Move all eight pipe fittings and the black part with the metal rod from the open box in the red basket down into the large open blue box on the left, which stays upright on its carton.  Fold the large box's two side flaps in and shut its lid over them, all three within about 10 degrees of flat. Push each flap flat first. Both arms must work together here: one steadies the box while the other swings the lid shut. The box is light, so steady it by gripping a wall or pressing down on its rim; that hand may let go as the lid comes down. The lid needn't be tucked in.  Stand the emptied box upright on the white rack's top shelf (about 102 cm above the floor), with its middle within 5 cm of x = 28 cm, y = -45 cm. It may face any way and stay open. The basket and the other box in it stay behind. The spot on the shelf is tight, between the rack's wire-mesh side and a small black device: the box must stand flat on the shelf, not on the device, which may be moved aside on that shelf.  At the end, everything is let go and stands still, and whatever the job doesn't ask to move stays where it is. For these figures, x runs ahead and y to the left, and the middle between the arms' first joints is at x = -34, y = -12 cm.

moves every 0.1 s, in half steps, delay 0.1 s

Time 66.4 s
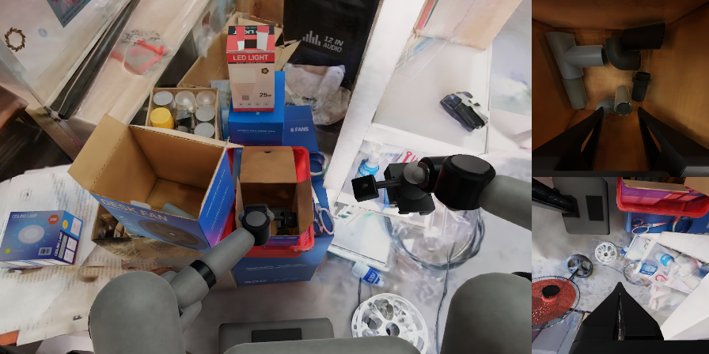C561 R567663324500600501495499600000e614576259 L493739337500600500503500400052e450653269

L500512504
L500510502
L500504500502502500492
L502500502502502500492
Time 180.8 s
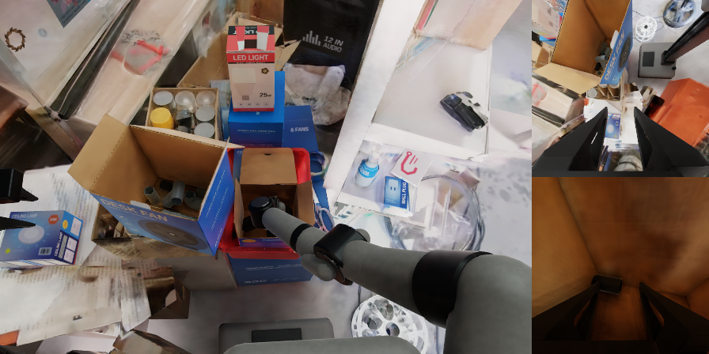C561 R516748335527593476507523597061e532640292 L405625306540589520511517402040e419559216

hold
hold
hold
hold
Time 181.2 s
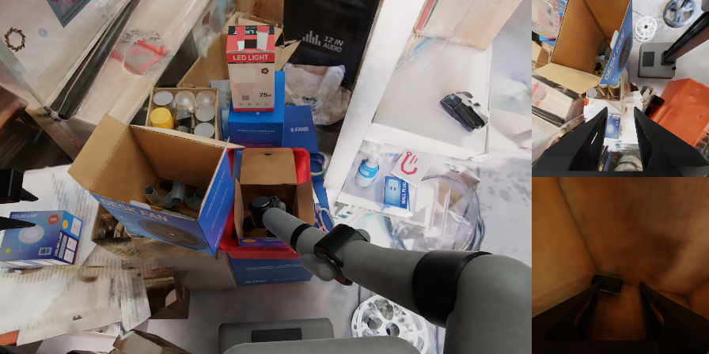C561 R516748335527593475508523597061e533639293 L405625306540589520511517402040e419559216

R504482510502498498492
R507464522504496498492
R511472527508496498485
R509488520508498498485
R506504500502498498485
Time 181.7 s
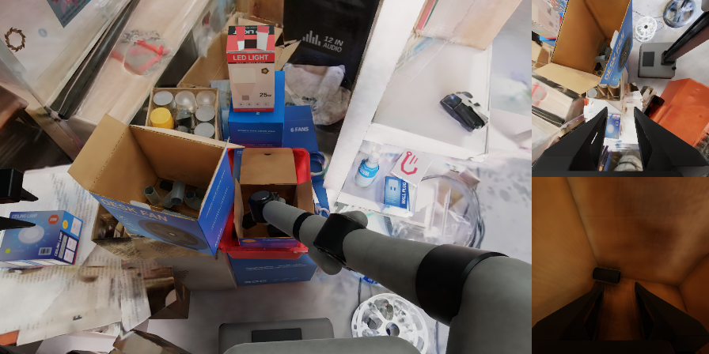C561 R516744337528593477506522597043e532634296 L405625306540589520511517402040e419559216

R506506496502498498485
R504506500502498500485
R504508500502498500485
R504512500502498500488
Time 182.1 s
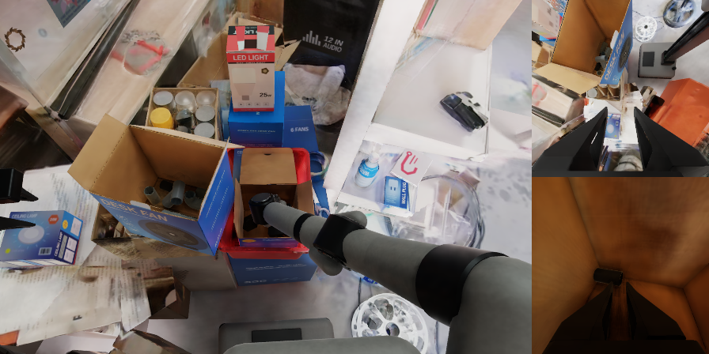C561 R517745335528593477506522597017e532634295 L405625306540589520511517402040e419559216

R498514496500498502490
R496514494500498502494
R500512494
R502506502500498500500
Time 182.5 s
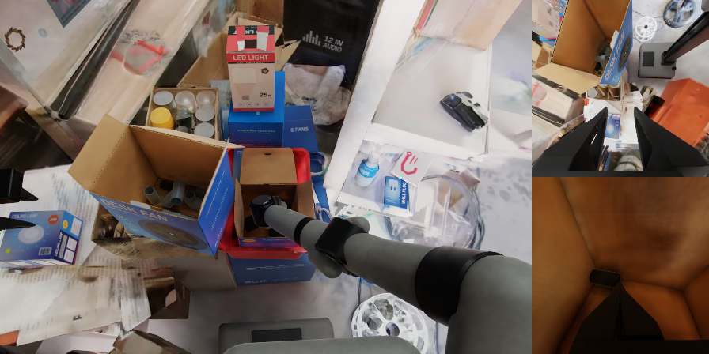C561 R517747336528593478505521598000e533636294 L405625306540589520511517402040e419559216

R500500510
R496502508
R496502502
R494500498
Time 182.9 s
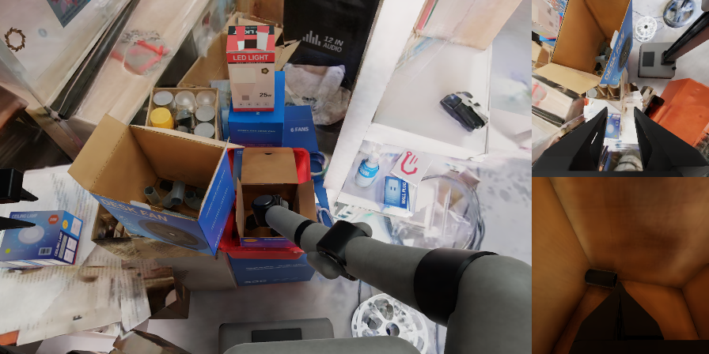C561 R518747337529593478506521598000e534638294 L405625306540589520511517402040e419559216

R494500502
R500498506
R496498504
R494498502
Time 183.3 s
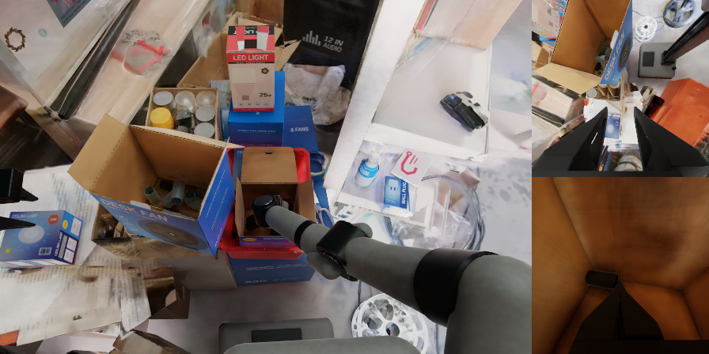C561 R518747336529593478505522597000e534638293 L405625306540589520511517402040e419559216

R500498504
hold
hold
hold
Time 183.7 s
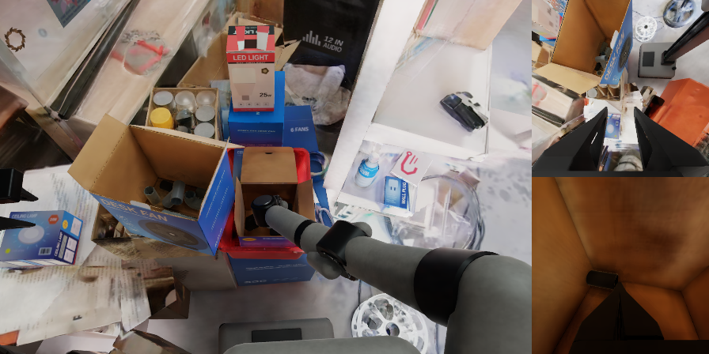C561 R518747336528593478505521598000e534638294 L405625306540589520511517402040e419559216

hold
R498498500502496498500
R498496502504494498500
R504496502
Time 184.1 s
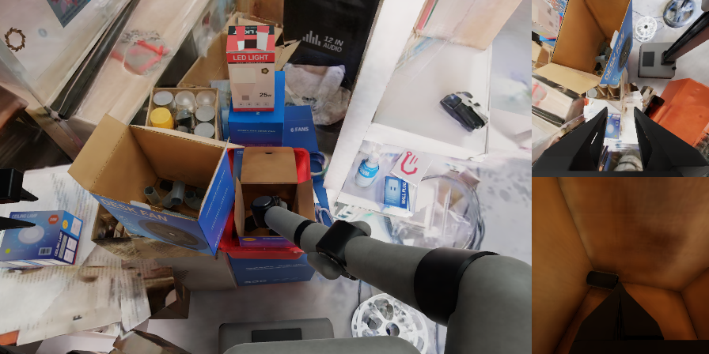C561 R517747336529593479503521598000e533638294 L405625306540589520511517402040e419559216

R508494504504500496500
R514490505
R512488503502502498500
R510486502502502502500
